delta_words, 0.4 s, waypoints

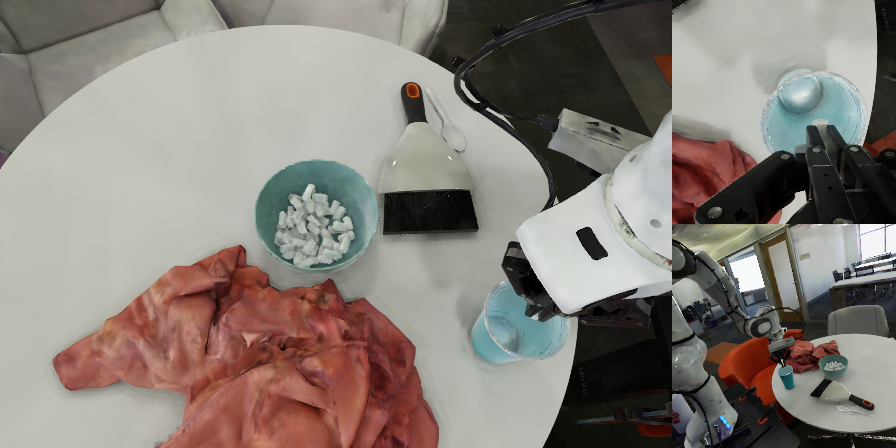R 213 453 131, 0 100 1, 89 0 -45, 9. Camera 606, 0 89 45, 100 0 0

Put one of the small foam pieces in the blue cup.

R left 2 down 52 tipnear 1 close 9
